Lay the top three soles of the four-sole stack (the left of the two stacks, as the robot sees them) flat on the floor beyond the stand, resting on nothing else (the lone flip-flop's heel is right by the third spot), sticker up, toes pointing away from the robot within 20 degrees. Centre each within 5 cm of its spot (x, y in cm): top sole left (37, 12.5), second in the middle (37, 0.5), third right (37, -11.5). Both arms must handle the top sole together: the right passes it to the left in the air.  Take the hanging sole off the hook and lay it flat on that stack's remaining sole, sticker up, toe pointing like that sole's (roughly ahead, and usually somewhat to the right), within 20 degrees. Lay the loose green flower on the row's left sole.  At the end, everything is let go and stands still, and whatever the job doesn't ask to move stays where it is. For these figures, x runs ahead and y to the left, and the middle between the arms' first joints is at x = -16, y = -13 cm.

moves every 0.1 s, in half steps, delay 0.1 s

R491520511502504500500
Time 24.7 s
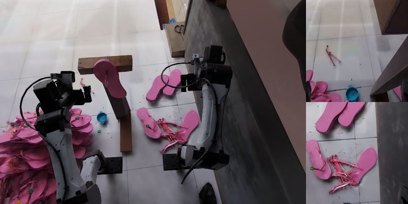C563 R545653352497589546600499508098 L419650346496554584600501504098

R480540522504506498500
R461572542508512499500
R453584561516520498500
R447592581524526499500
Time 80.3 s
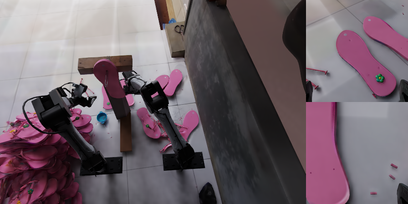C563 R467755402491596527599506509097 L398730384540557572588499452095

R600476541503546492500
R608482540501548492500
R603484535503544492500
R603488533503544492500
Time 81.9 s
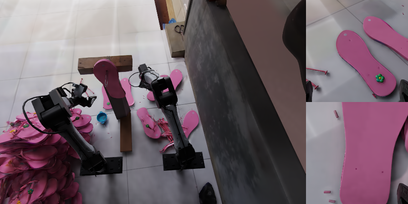C563 R497756410511596527593500463097 L398730384540557572588499452095

R543502513499514494500
R537502512501512494500
R535502512501510494500
R535504512501510494500
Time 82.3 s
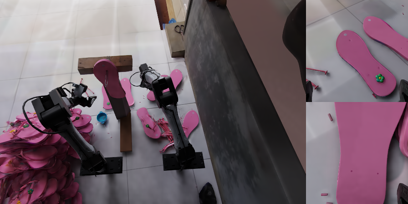C563 R498756410512596526592499461097 L398730384540557572588499452095

R533504512500508496500
R531504511498508496500
R523506507498506496500
R512510499
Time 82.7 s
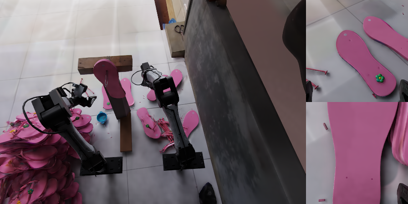C563 R502754413514595528590499457097 L398730384540557572588499452095

R503516488
R497516488
R497512492
R496506496
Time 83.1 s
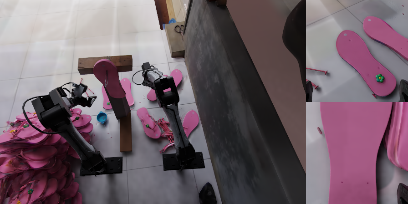C563 R503756412516595526590497456097 L398730384540557572588499452095

hold
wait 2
R500518500
R500532500500500502500
R500534500
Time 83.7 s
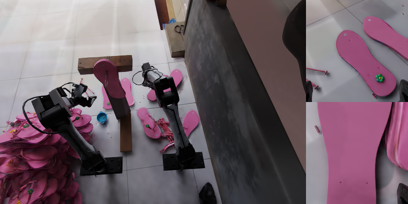C563 R503757412516595525590496456097 L398730384540557572588499452095

R498536502
R496530504
R495528506504500504500
R495522506
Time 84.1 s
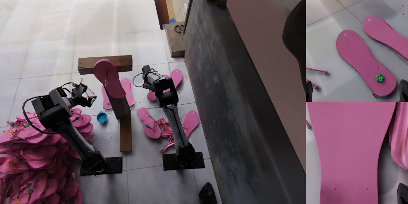C563 R503762411516596524590496456097 L398730384540557572588499452095

R495520506
R494520503
R494524501
R494524501
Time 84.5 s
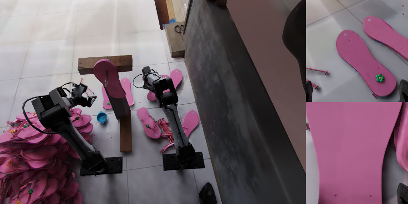C563 R503765412516595525590496456097 L398730384540557572588499452095

R494520501
R494512503
R493504505
R493502507
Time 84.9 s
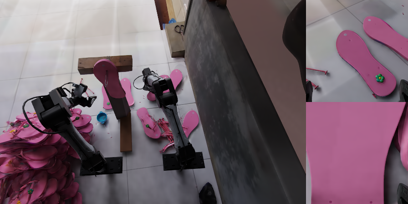C563 R503768411516596525590496456097 L398730384540557572588499452095

R493502505
R493500505
R493500505
R496502502
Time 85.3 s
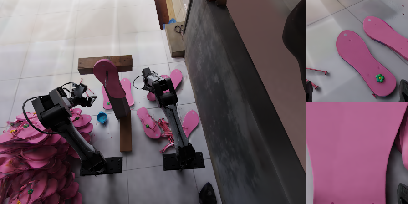C563 R503768412516595526590497456097 L398730384540557572588499452095

R496502502
hold
hold
hold
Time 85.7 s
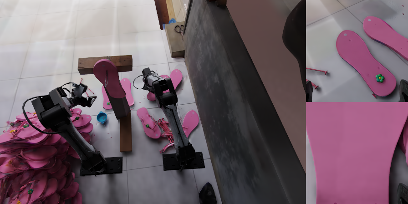C563 R502768412515596526590498457097 L398730384540557572588499452095

hold
hold
hold
R500498500500502500460
R500498500500502500460
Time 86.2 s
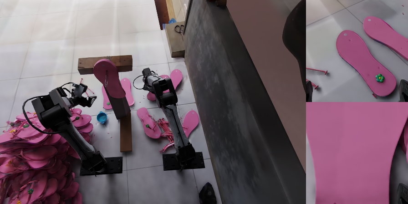C563 R502768412515596526590498456078 L398730384540557572588499452095

R500498500500500500462
R500498502500500500472
R500498502500500500472
R498498502500500500472
